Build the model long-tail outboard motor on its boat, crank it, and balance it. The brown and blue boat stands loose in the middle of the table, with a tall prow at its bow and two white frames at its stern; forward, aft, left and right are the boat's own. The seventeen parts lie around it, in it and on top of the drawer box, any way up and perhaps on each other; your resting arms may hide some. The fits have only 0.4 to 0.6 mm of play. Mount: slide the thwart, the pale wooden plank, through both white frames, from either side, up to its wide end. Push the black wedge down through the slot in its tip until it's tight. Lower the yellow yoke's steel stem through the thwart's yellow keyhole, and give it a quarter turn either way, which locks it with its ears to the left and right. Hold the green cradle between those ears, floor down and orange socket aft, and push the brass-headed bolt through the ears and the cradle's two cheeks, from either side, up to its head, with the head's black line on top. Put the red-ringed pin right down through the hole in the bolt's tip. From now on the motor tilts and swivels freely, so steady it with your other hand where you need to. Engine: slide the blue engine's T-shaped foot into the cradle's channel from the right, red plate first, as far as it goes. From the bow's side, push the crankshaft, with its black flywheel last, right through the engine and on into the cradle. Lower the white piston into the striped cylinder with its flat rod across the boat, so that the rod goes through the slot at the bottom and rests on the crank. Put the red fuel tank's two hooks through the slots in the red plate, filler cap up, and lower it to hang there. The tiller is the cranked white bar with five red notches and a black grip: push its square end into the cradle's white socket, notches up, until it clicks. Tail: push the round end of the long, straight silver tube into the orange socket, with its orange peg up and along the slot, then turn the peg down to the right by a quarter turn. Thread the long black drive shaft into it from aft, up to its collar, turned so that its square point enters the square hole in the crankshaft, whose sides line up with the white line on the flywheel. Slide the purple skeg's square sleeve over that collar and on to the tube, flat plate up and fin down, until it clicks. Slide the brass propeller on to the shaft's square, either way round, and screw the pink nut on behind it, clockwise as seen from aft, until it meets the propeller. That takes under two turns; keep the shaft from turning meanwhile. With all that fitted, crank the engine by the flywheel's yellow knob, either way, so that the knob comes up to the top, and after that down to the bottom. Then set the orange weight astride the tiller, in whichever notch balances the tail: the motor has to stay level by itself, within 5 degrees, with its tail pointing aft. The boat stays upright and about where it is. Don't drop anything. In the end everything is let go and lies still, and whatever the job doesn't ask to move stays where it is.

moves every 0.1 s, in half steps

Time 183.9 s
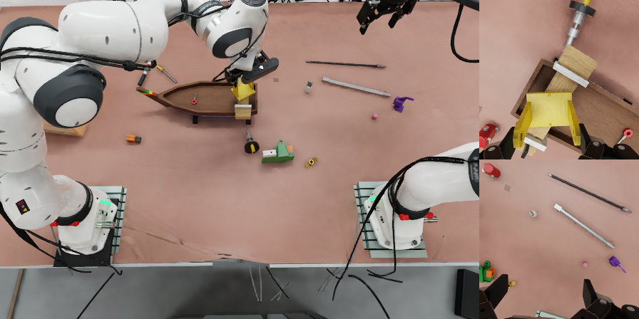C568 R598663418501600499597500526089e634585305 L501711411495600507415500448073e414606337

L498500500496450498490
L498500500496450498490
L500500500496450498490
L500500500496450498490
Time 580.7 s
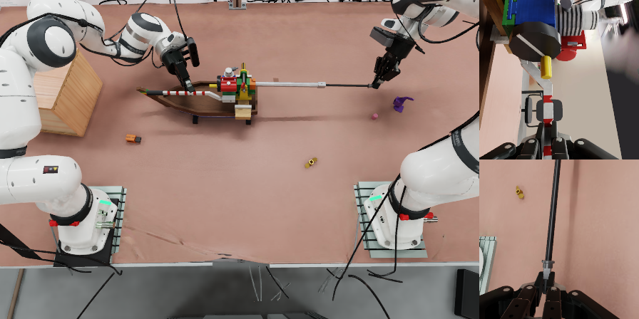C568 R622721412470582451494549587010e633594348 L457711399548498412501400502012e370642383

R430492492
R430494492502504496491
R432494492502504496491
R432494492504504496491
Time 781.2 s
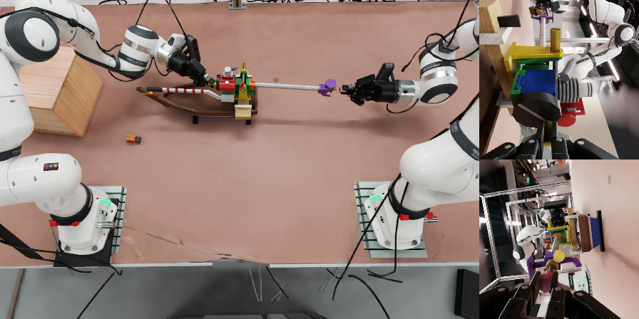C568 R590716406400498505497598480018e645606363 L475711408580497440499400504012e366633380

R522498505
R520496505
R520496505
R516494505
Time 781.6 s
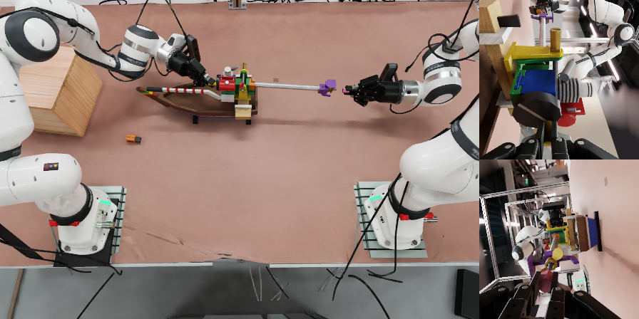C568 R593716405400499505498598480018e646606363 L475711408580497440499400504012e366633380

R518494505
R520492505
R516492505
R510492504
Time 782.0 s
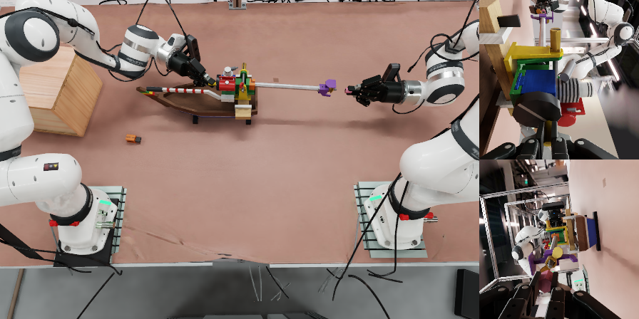C568 R595716405400500505499598480018e647606363 L475711408580497440499400504012e366633380

R506492506
R502492504
R502492504
R502492504
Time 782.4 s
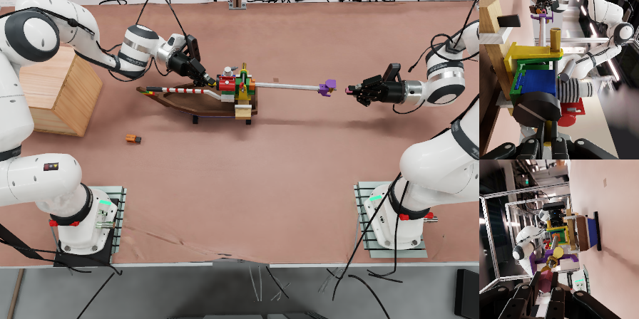C568 R595716405400499505498598480018e647606363 L475711408580497440499400504012e366633380

R502494504
R502498504
hold
hold
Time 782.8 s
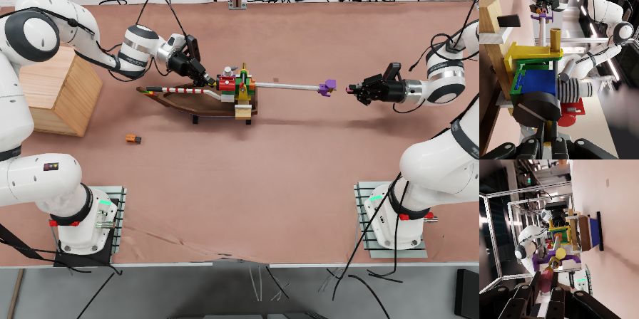C568 R595715406400498505497598480018e647607364 L475711408580497440499400504012e366633380

hold
hold
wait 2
R492498488504488500490
R485498475506476500490
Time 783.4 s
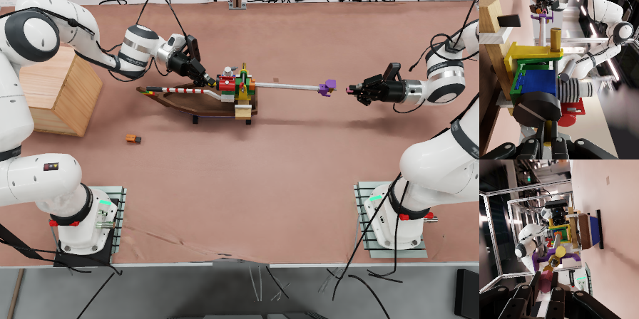C568 R595715405400497502497598480018e647607364 L475711408580497440499400504012e366633380

R477498469510468502490
R471500469512464502490
R467504469514460504490
R465506467516460505490
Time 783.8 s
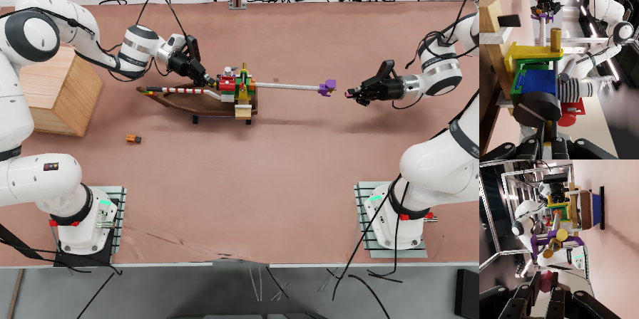C568 R593714400401497486499598483018e646608365 L475711408580497440499400504012e366633380

R467506467516460507490
R469506467516460507490
R469504467516460509490
R471504467518462509490
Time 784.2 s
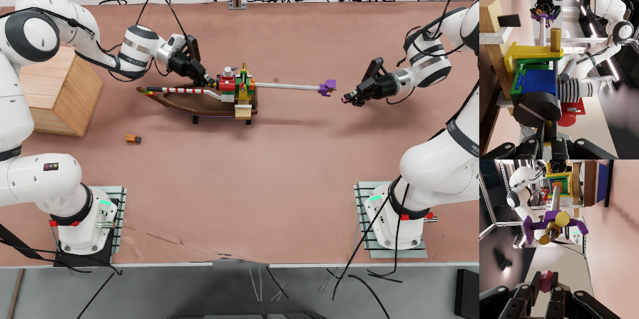C568 R589714394407496463500599488018e643611369 L475711408580497440499400504012e366633380

R477504477514474506490
R479504479514476506490
R481502479512476506490
R483502479512476506490
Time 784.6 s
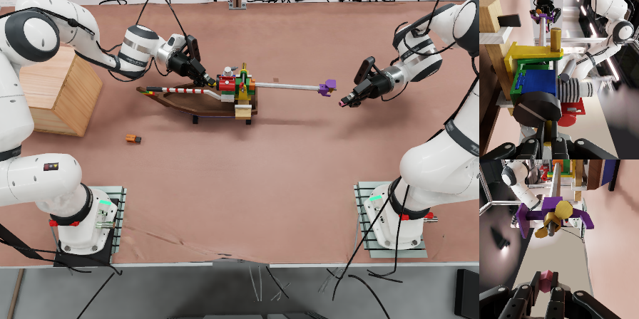C568 R587714390413497451501600492018e641612371 L475711408580497440499400504012e366633380

R483502485510482506490
R482504487510484506490
R485502485510484506490
R485502483510482508490
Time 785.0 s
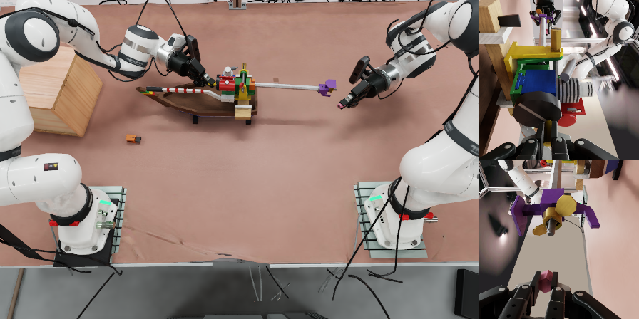C568 R586714388418497443500600495018e639613372 L475711408580497440499400504012e366633380

R483502483510482508490
R482502487510486508490
R484504491508490506490
R488502496506494506490
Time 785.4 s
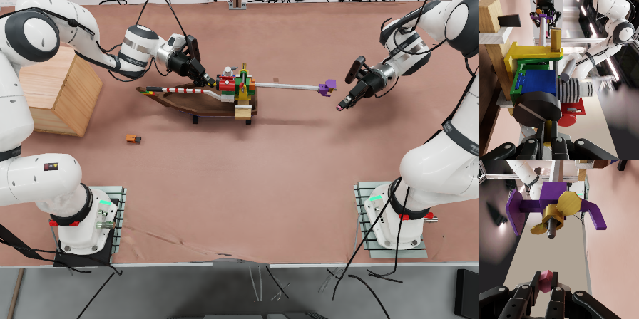C568 R584714386421498438500600497018e637614372 L475711408580497440499400504012e366633380

R492502498506496506490
R492502500506498506490
R492502500506498506490
R492502500
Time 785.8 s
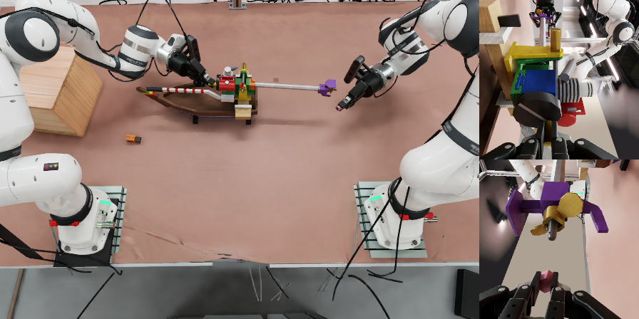C568 R584714386422498437499600498018e637614373 L475711408580497440499400504012e366633380

R494502500
hold
hold
hold
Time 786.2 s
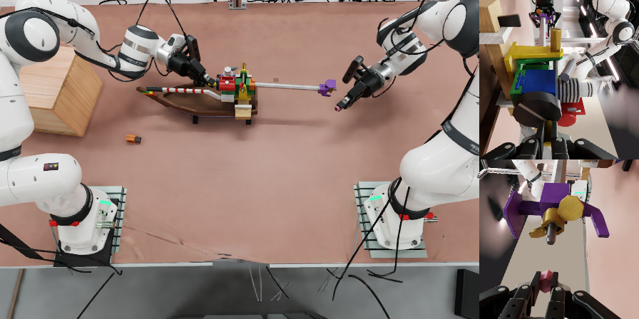C568 R583715386423497437497600499018e637615373 L475711408580497440499400504012e366633380

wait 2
R512500506512508502490
R519502515526516507490
R529502521536522509490
R533500525542528509490
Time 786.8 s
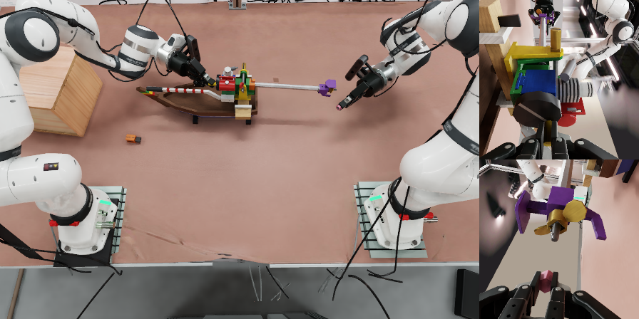C568 R586716388420499440491599511018e639614372 L475711408580497440499400504012e366633380

R531496525542530509490
R525492523544532510490
R517490523544534510490
R511490524544536512490
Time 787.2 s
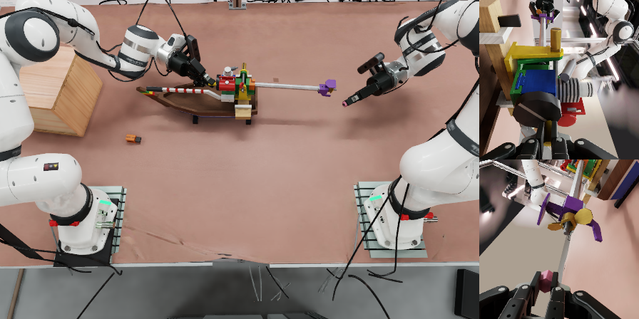C568 R591717391415504448487594530018e642612370 L475711408580497440499400504012e366633380

R509490524544536512490
R509492524544536512490
R509492526544536510490
R507492526544536510490
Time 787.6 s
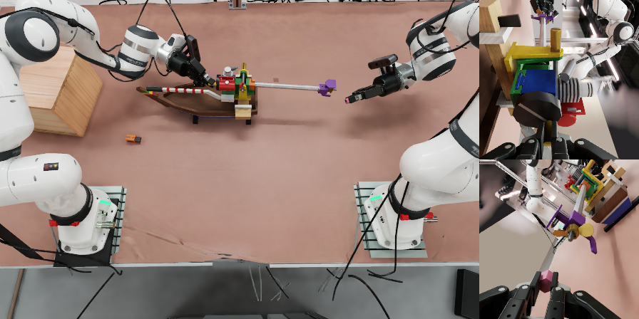C568 R594717395408507462484582554018e645609366 L475711408580497440499400504012e366633380

R505492528542536509490
R503490528542536509490
R503490528542536511490
R503492528542536511490
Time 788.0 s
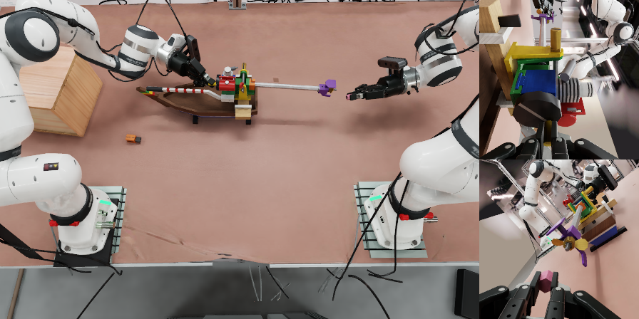C568 R596717399403506476486567572018e648608364 L475711408580497440499400504012e366633380

R503492528542536511490
R503492530542536509490
R501494530542536509490
R501494532542536509490
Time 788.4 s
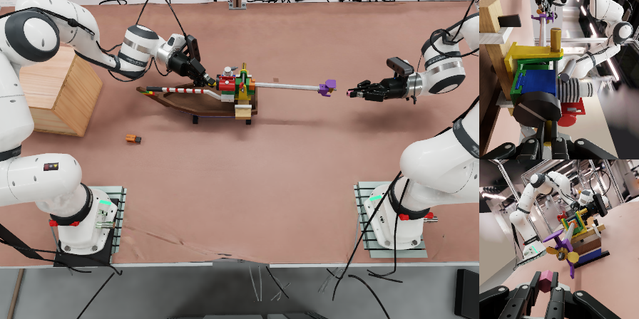C568 R596717403401502489491549587018e650607364 L475711408580497440499400504012e366633380

R489494524528528505490
R479496517516522503490
R478498511506516498490
R474498509502512498490
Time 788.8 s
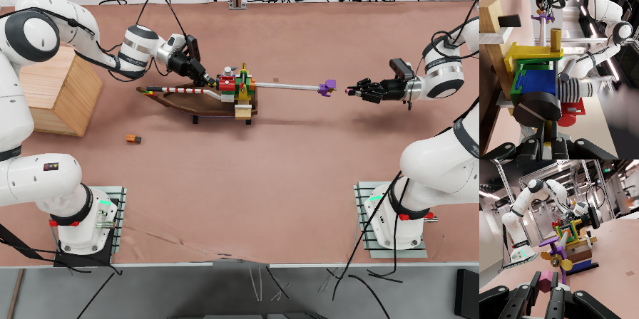C568 R595717405400499496495540592018e650607363 L475711408580497440499400504012e366633380

R476498509500512496490
R476498509498510496490
R476498507498510496490
R474498507498510496490
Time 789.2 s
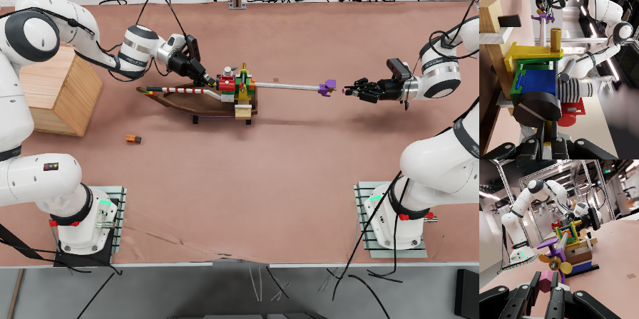C568 R592716405400498496495539592018e650608364 L475711408580497440499400504012e366633380

R478498507498510496490
R480500507498510494490
R482500507498510494490
R484500505498510494490
